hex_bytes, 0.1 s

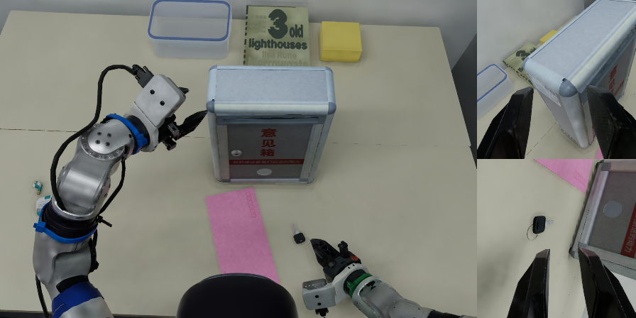R 147 808 246, -44 55 71, -30 -84 46, 20. L -72 553 398, 63 36 69, 65 24 -72, 39. Camera 870, 0 88 48, 100 0 0

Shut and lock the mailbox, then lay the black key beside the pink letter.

804806805800800800BF780080080080080080081E
